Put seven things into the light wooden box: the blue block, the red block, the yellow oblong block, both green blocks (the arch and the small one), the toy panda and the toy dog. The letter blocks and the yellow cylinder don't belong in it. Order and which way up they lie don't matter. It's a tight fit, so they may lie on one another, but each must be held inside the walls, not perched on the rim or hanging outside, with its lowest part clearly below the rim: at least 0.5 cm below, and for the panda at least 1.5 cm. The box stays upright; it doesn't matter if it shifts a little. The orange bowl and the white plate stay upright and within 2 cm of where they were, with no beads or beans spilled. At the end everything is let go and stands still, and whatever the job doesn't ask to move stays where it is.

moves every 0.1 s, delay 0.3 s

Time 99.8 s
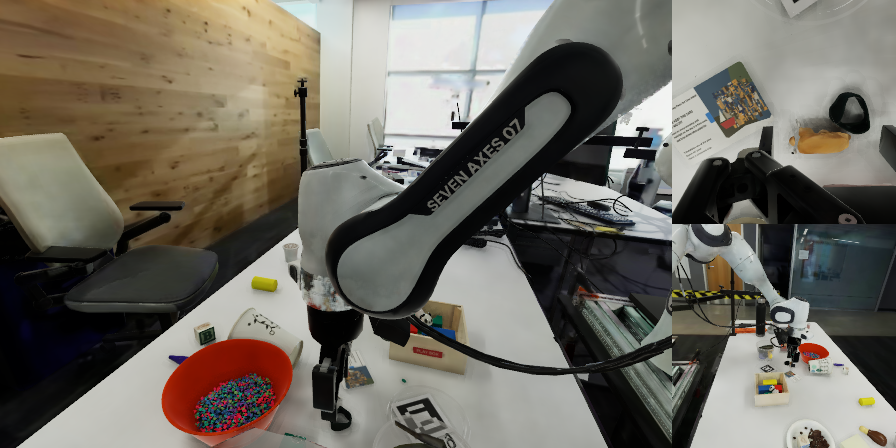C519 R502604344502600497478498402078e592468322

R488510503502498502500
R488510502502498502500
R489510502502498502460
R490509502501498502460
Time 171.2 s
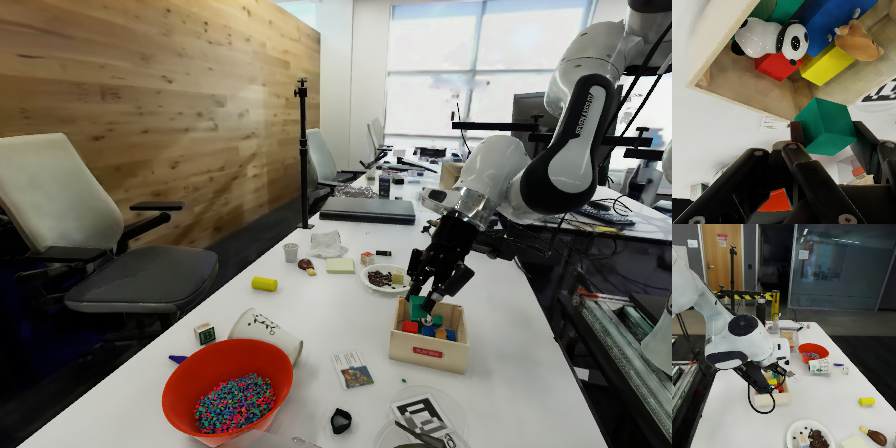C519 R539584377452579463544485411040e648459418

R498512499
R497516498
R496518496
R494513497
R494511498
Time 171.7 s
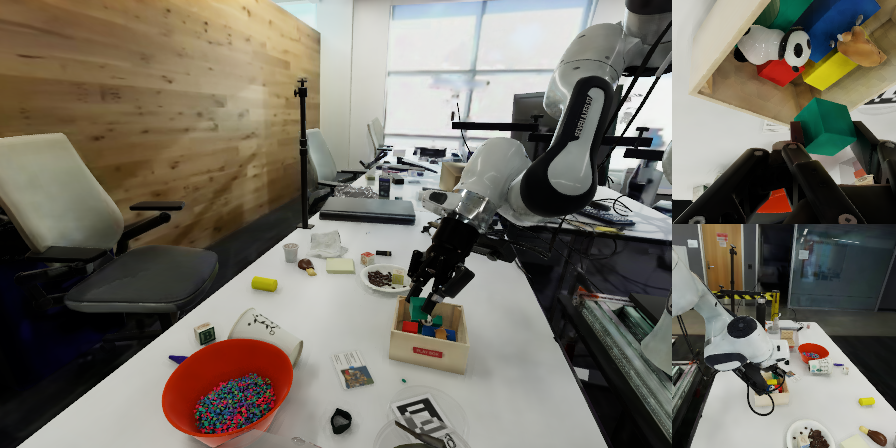C519 R540586378452579463543485411040e647460418

R493510500
R493509501
R493510501
R493510500
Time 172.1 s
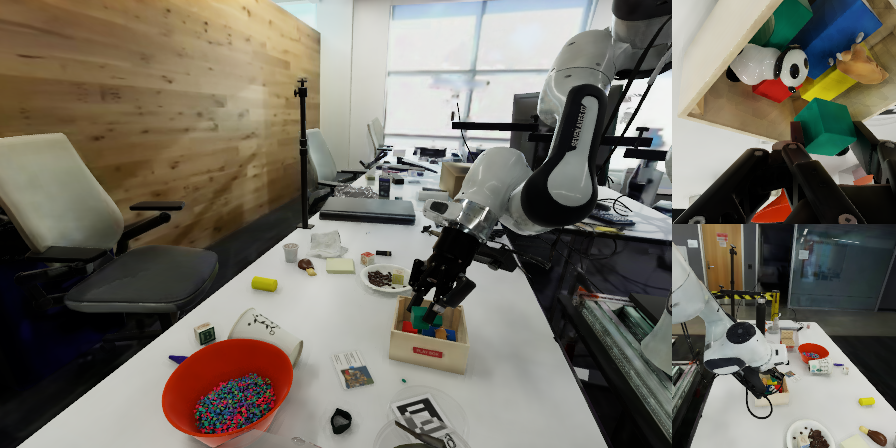C519 R540590377452580463543485411040e643461419

R493508500
R493507500
R493507500
R493506500
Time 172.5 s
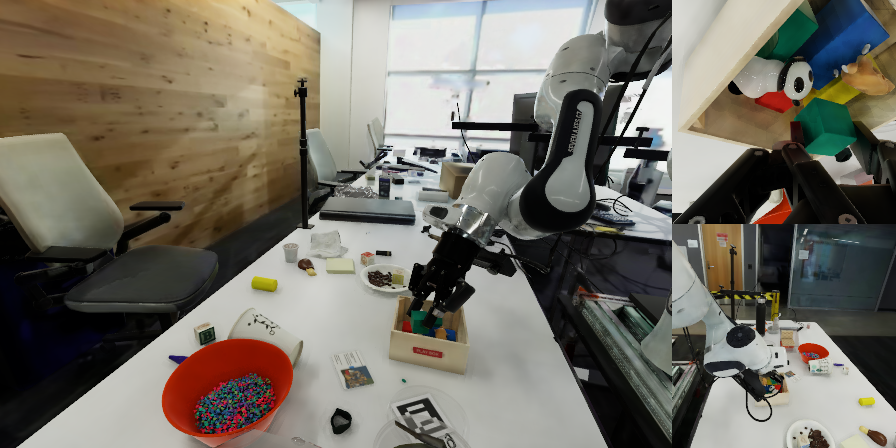C519 R540593377452580463543485411040e641462419

R493504500
R493503500
R493502500
R493502500
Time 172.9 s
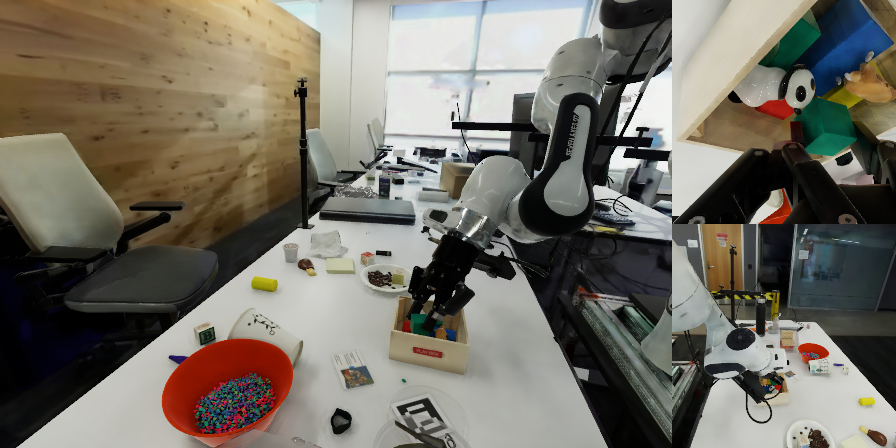C519 R540594377452580463544485411040e640463420

R493502500
R494502500500499500514
R496501500500500500510
R498501500500500499510
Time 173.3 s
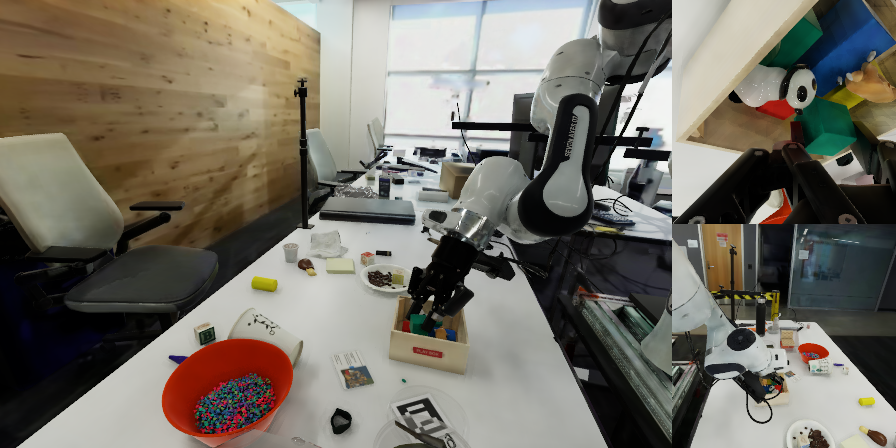C519 R539594377452580463544486411040e639463420

R500501500500500499505
hold
hold
R502501500
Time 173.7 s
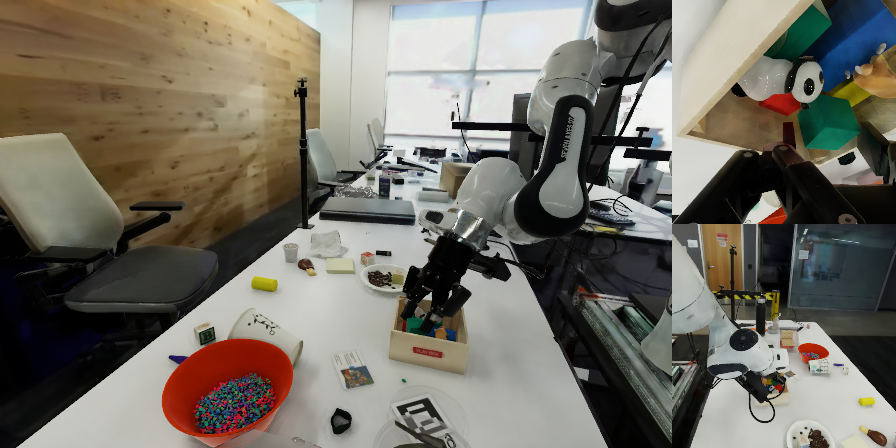C519 R538594377452579463544486412051e638464420

hold
hold
hold
hold
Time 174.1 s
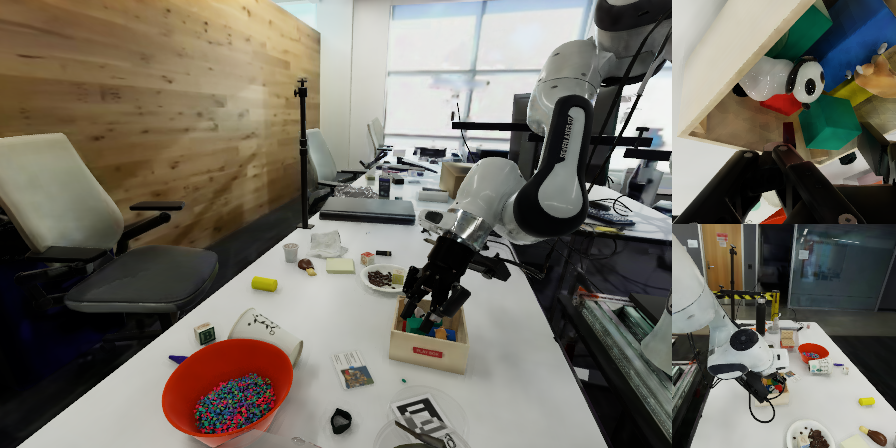C519 R538594377452579463544486411051e638464420

hold
hold
hold
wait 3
R501494501
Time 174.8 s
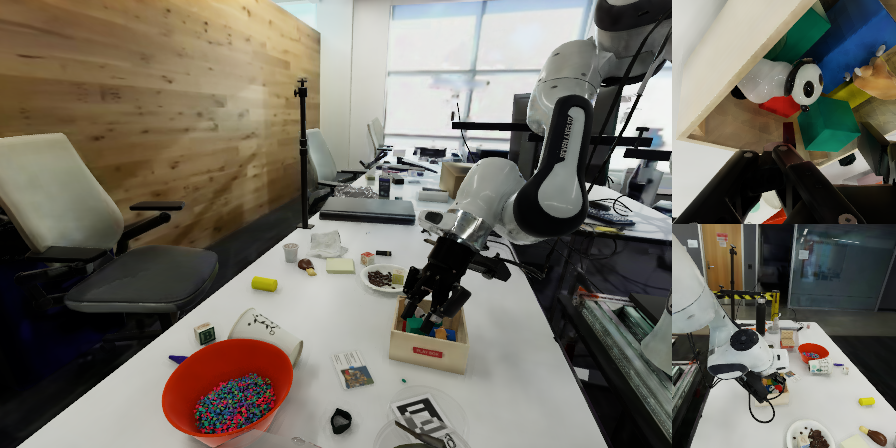C519 R538595377452580463544485412051e638464420

R502489500
R502482501
R504478502
R507472503503502496500
R509467503505503492500
R510464504510504486537
R511464506514505480537
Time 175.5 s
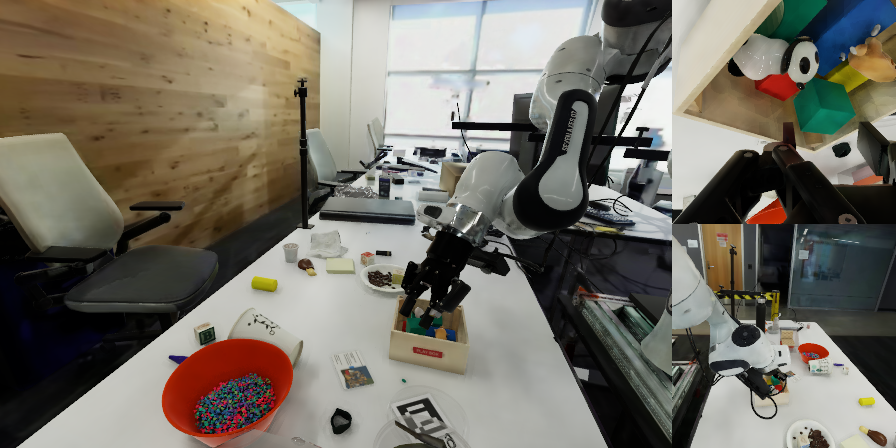C519 R537589376452579462546485412051e642461418

R512467508518506476535
R512470510521506475525
R510470514522506475516
R507470516522506475507
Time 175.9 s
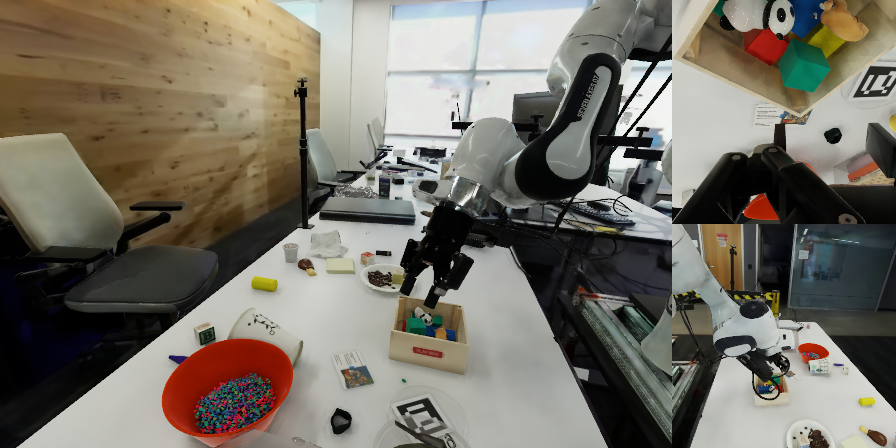C519 R538577374464587468543485411071e647450407

R504468518521506477500
R500466518520505478500
R498474517515505486500
R496483515510504493500
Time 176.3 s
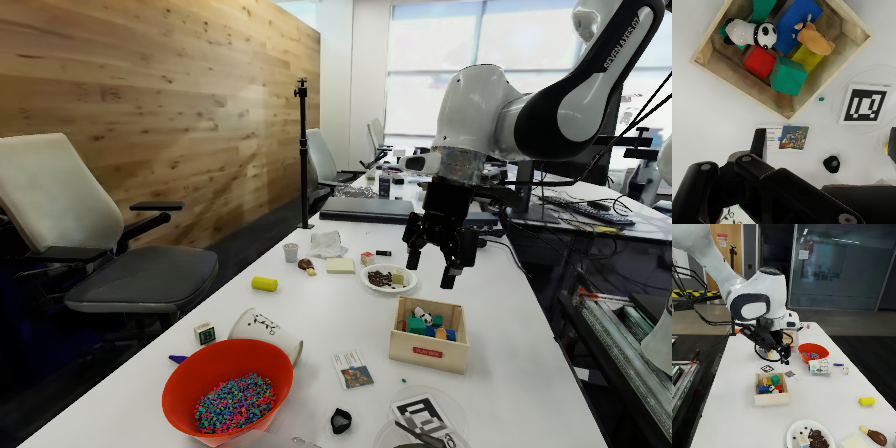C519 R541568373488598486539492408088e646440391

R496491514506504497500
R498495513503504499500
R497495511502504500500
R496495510501504500500
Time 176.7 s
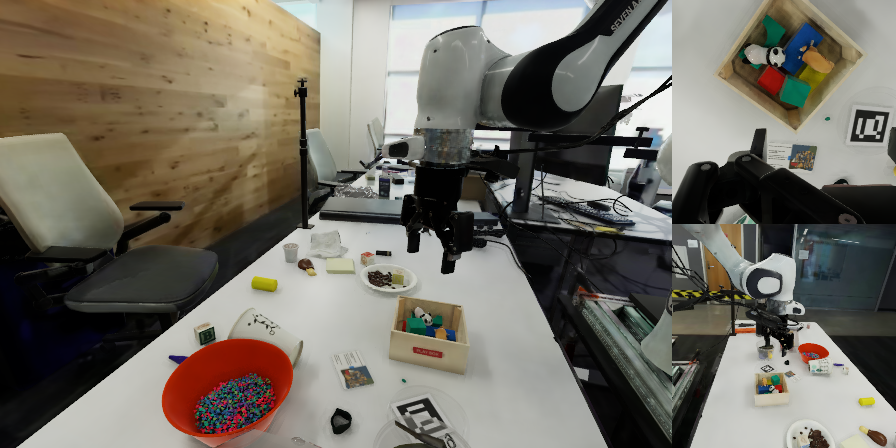C519 R541563375500600498538498408088e643437384

R497495509501503500500
R498496506
R499498503
hold
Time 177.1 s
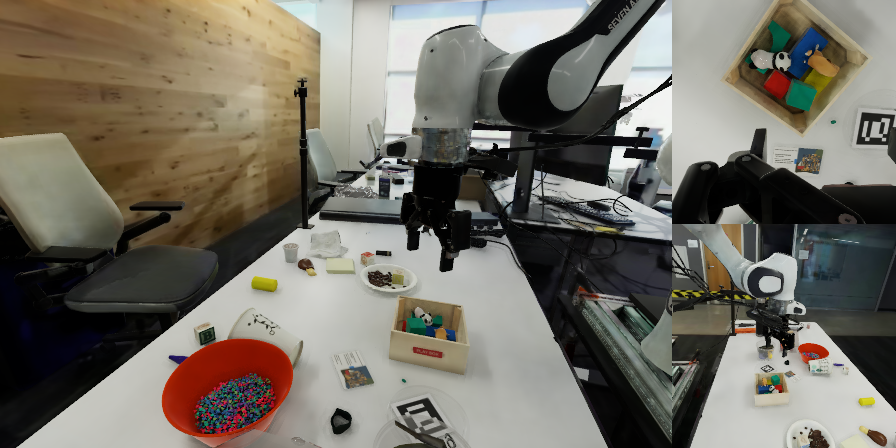C519 R541562377501600499536499407088e643437383

hold
hold
hold
hold
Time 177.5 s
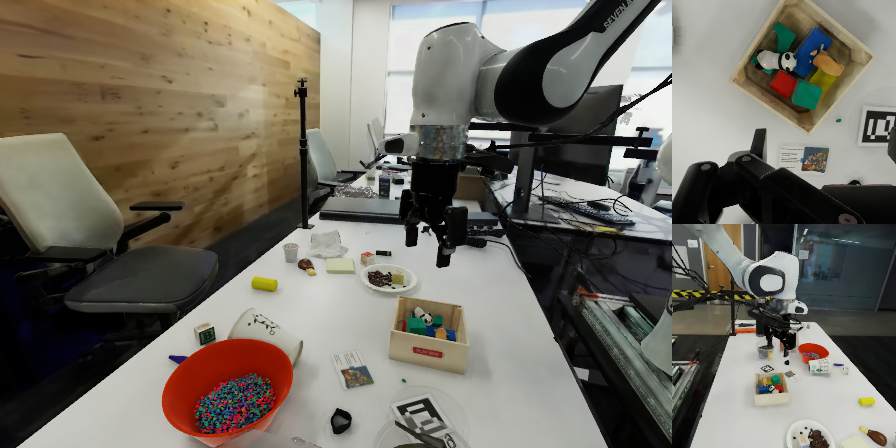C519 R541561378501600499535499406088e643437383

hold
hold
hold
hold
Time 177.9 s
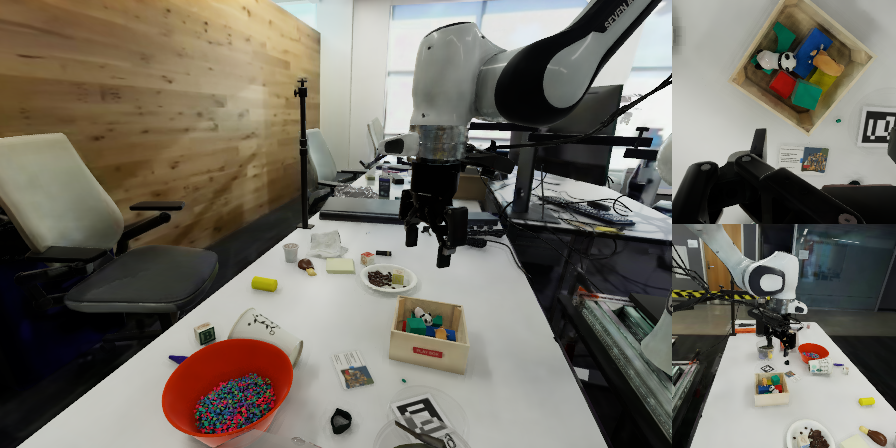C519 R541562378501600499535499406088e643437383

hold
hold
hold
hold
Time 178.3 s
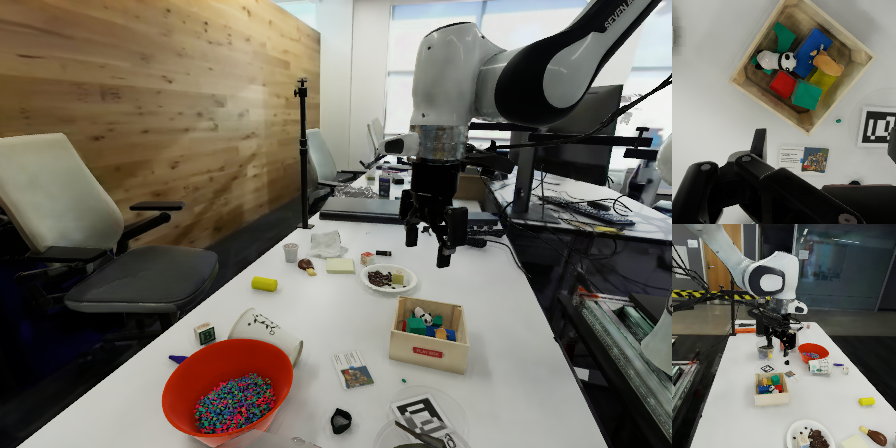C519 R541562378501600499535499406088e643437383

hold
hold
hold
hold
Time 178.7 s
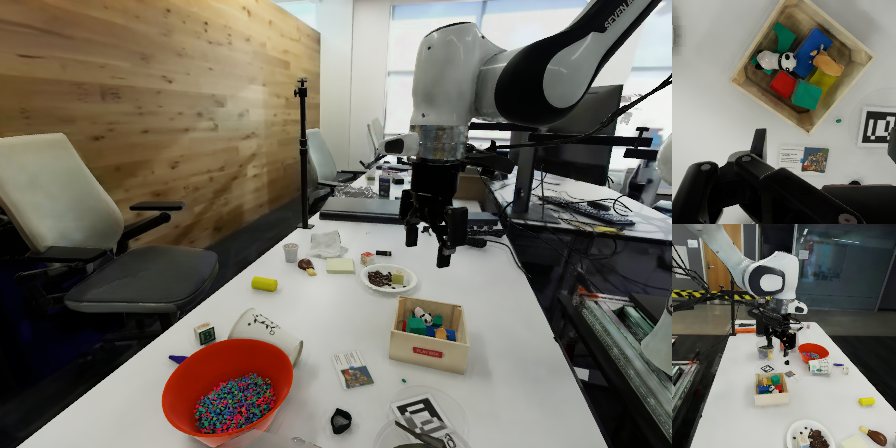C519 R541562378501600499535499406088e643437383

done
